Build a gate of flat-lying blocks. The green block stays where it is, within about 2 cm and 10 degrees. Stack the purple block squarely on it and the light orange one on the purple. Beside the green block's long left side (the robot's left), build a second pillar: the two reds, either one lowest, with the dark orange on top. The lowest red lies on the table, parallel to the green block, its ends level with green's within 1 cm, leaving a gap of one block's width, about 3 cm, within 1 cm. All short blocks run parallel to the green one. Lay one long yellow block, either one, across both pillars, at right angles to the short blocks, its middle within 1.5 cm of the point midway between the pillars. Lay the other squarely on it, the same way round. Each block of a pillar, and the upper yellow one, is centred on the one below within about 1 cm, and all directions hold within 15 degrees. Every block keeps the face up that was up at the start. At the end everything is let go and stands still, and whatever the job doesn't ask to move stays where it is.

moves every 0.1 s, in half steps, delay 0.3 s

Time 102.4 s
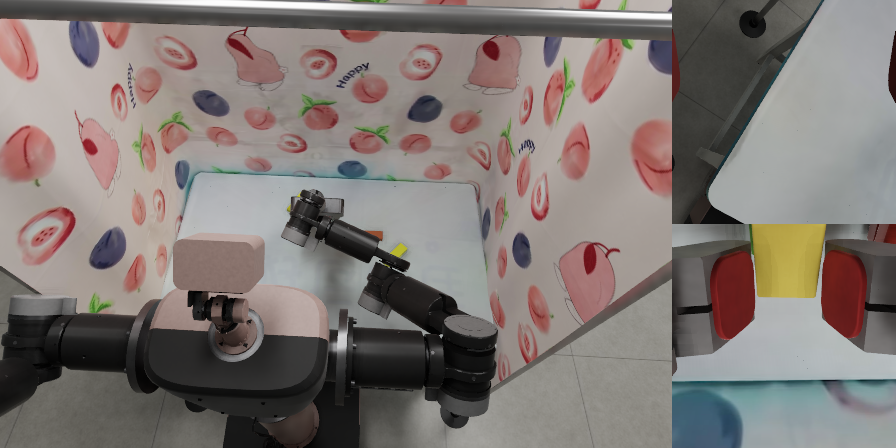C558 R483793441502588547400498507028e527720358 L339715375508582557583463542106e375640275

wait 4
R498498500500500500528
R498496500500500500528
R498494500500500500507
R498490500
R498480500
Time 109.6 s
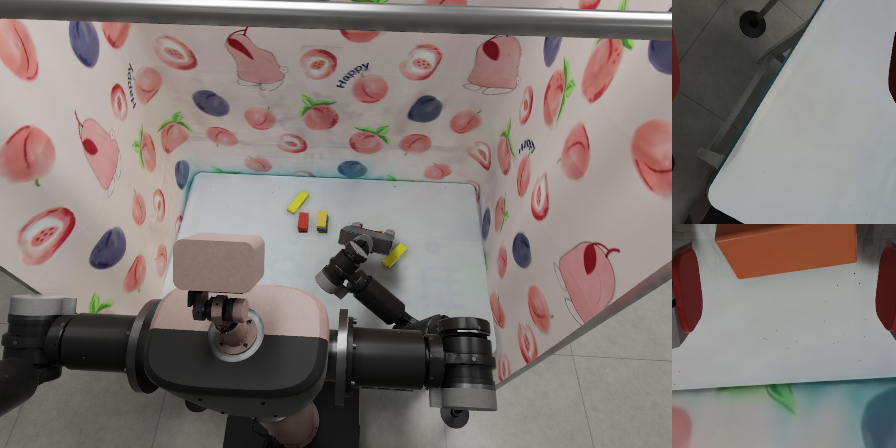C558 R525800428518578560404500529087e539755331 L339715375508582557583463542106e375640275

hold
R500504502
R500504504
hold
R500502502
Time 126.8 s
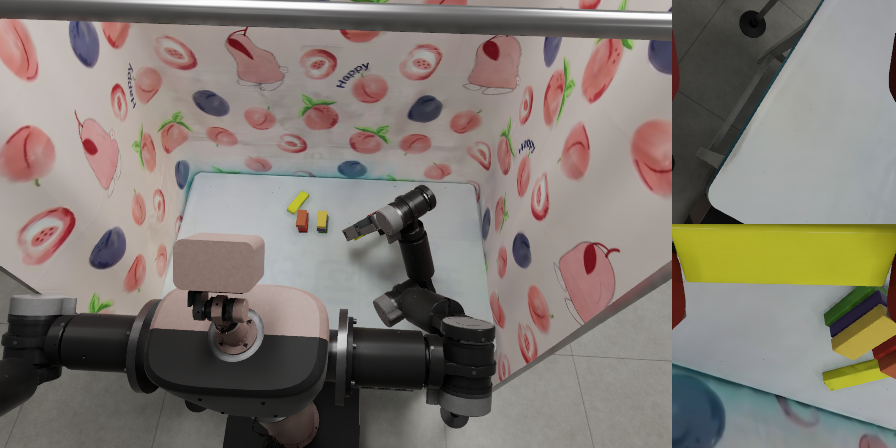C558 R513780422474589537414496449084e544738351 L339715375508582557583463542106e375640275

R413506515492514498508e473460521
R419510512496518496507e471458520
R427514512496520496507e471458518
R439516513498522496508e471456516
R453516517502526496506e473458511
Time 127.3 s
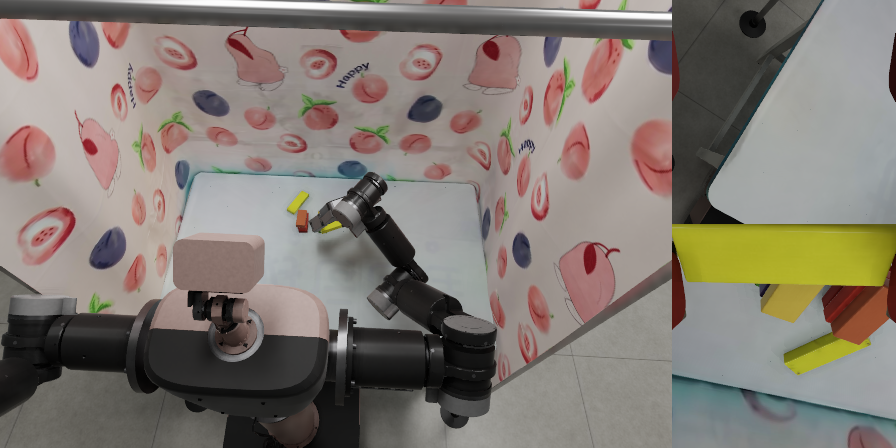C558 R489782427477591534408492461084e538729357 L339715375508582557583463542106e375640275

R467518520502526494505e472458509
R479514525504526496507e472456507
R490510529508528496508e476464503
R496506530508526498507e476466501
R504504530508522500507e482472501
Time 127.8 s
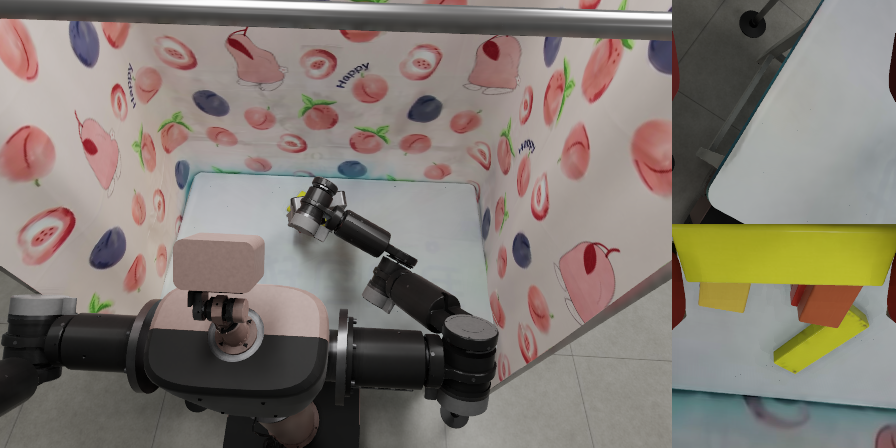C558 R475786432489592538401495484084e530718360 L339715375508582557583463542106e375640275

R507500526508518500507e486478501
R507498520506514498506e486482499
R503498512502508498506e490486499
R500498504502502500507e498496500
R500498500502500500508
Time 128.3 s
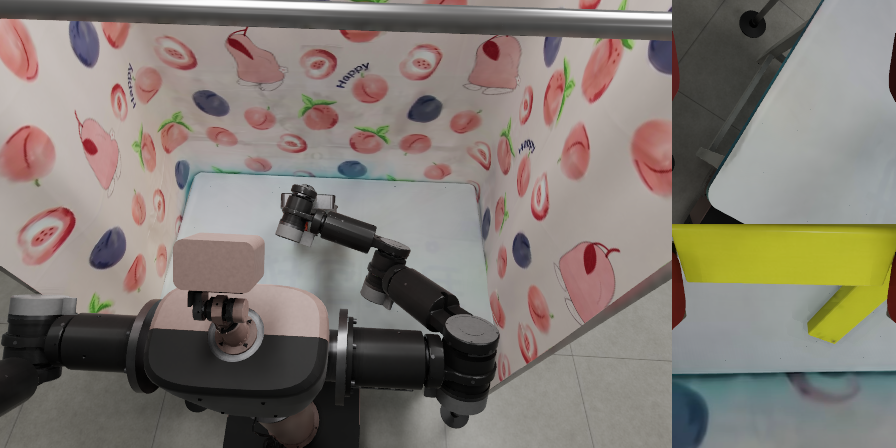C558 R475788439499589546400496506084e526711361 L339715375508582557583463542106e375640275

R500500500500500500508
R500500500498500500507
R500500500500500500506
R500500500500500500506
R500502500500500500507
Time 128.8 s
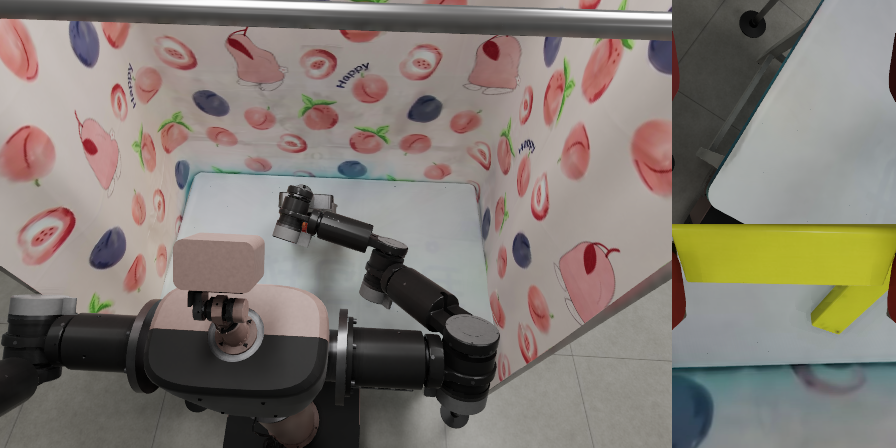C558 R475787440501588547400497508084e524709360 L339715375508582557583463542106e375640275

R500500500500500500507
R500500500500500500507
R500500500500500500507
R500500500500500500506
R500502500500500500505
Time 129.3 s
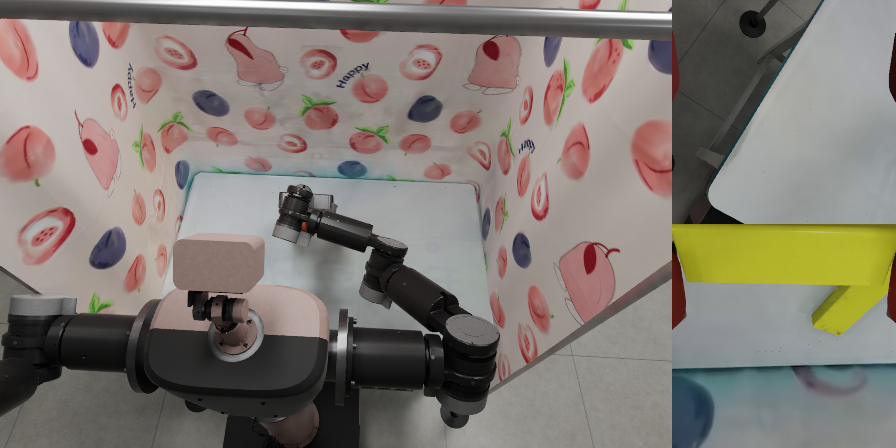C558 R475787440501588547400497508084e524709360 L339715375508582557583463542106e375640275

R500504500500500500506
R500504500500500500507
R500504500500500500506e489520489
R500504500500500500507e487524487
R496508496498500502507
R498508498500500500506
R500506500500500500507
R500504500500500500507
R500500500500500500506
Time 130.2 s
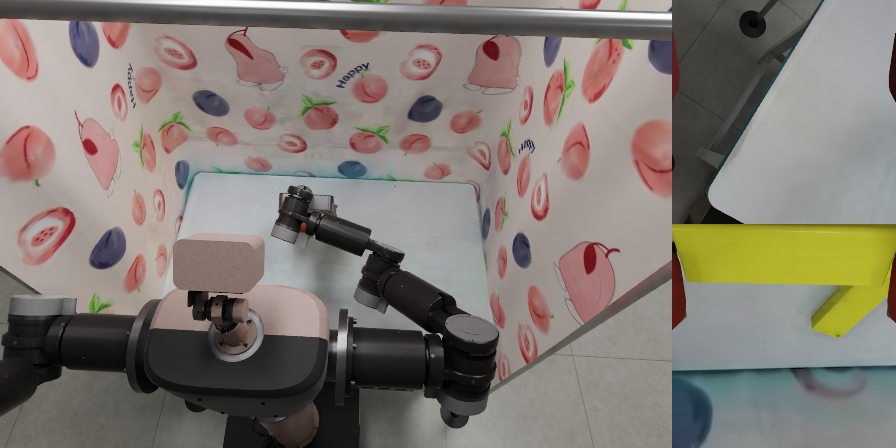C558 R475788440501588547400497508084e523712359 L339715375508582557583463542106e375640275

R500500500500500500506
R500500500500500500506
R500500500500500500506
R500498500500500500531
R498496498500500500530
R500494500500500500508
R500490500
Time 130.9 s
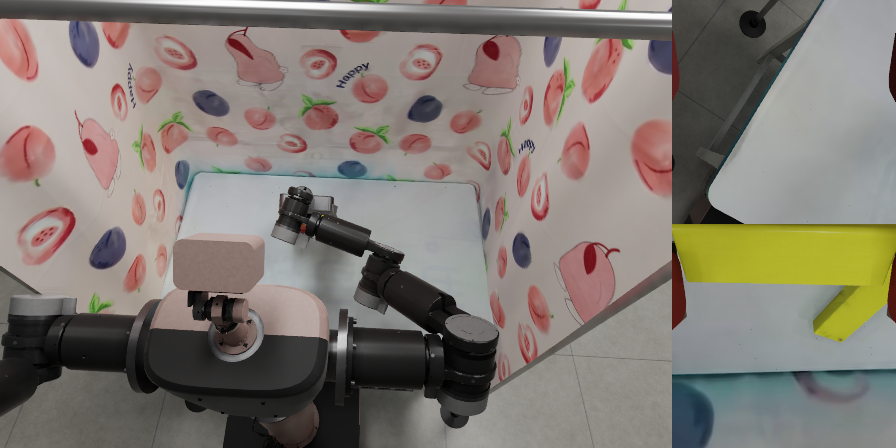C558 R475789440501588547400497508091e523713359 L339715375508582557583463542106e375640275

R500494500e504492504 Le500500500
R500466500
R502464502e500478506 Le500500500
R498488502e504486506 Le500500500
R500466500
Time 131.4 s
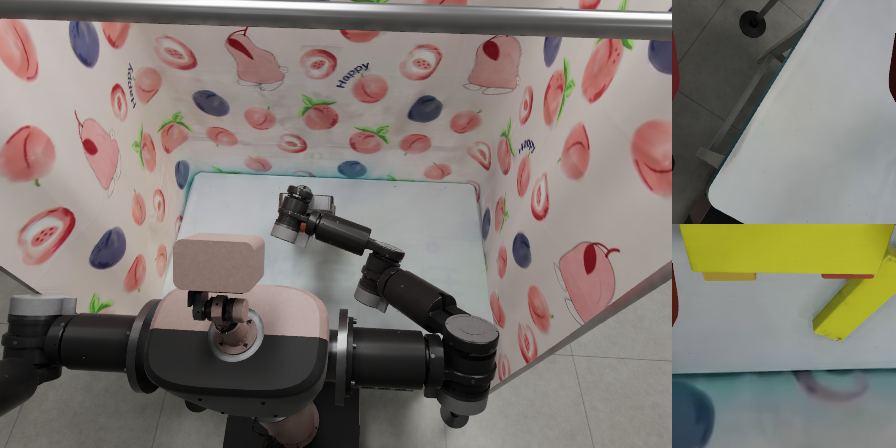C558 R475787440501589546400497508106e523711359 L339715375508582557583463542106e375640275

R502466502
R500488502
hold
hold
hold
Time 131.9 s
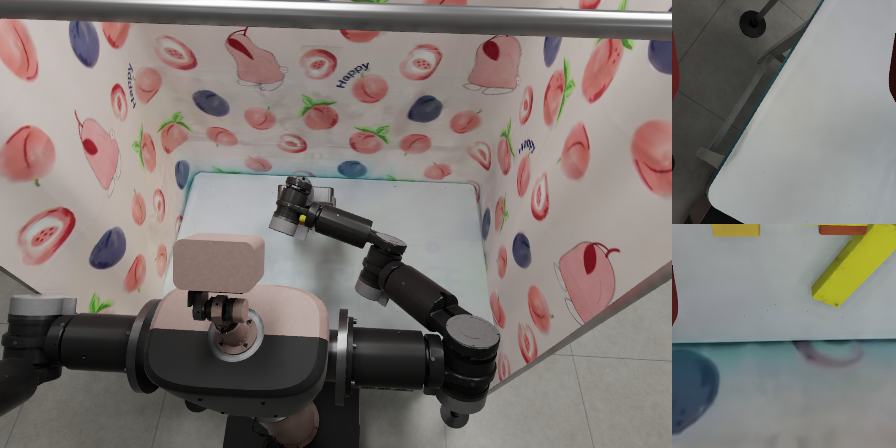C558 R475779441501588547400497508106e523706360 L339715375508582557583463542106e375640275

hold
R497504510502498500500e502506500
R490518531508494502500e506526498
R481534551516488503500e512550495
R475548559522482501500e515568489
R467552556524478499500e517576481
R460550540524474497500e515574475
R457546522522474497500e517570473
